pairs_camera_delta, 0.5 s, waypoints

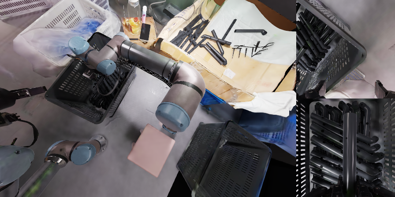R -332 -170 681, -11 19 98, -89 -46 -1, 23. L -529 -39 413, -22 -30 93, -97 20 -16, 87. Camera 868, 11 -19 -98

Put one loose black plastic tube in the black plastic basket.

R: position x=-8 y=+17 z=+79 rotation rx=-0.1 ry=-0.1 rz=-0.1 grip=-23 | L: grip=+1
